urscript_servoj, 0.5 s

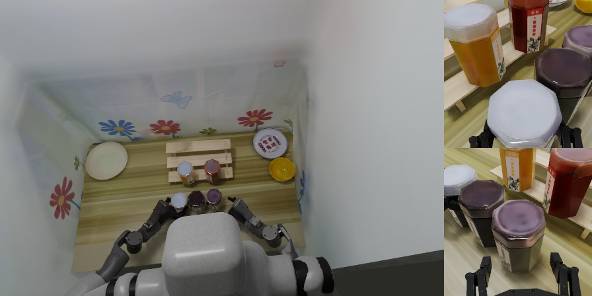R joints -33 23 -17 -115 1 11 19, 307 -39 97, 64 65 -42, 72 -70 0, 72. L joints 22 57 27 -109 -33 -5 -8, 343 159 74, 66 -62 -42, -69 -73 0, 71. Camera -5 -27 1267, 45 -2 -89, -8 -100 -2
servoj([-0.5726, 0.4052, -0.2996, -2.0146, 0.0187, 0.1950, 0.3279]) # right
rq_move(1) # right
servoj([0.3927, 0.9975, 0.4655, -1.8986, -0.5839, -0.0878, -0.1459]) # left
rq_move(4) # left

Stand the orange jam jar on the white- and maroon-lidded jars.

rq_move(0) # right
servoj([0.5477, 1.1376, 0.3896, -1.9659, -0.6472, -0.1800, -0.1066]) # left
rq_move(0) # left
